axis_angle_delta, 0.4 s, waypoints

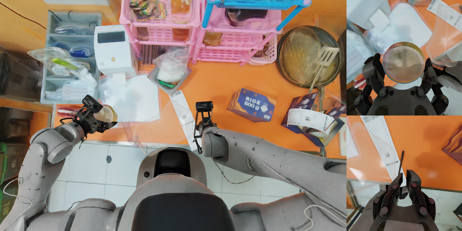R 334 -130 132, 37 4 -93, 12 -99 0, 9. L 347 312 190, 49 -36 -79, -58 -82 1, 104. Camera 285 13 931, 10 0 -100, 4 -100 0

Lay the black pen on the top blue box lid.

right position: 0.3 2.2 -8.9; rotation: 0.02 -0.03 -1.00 13.4; gripper: 2.8
left gripper: 9.7
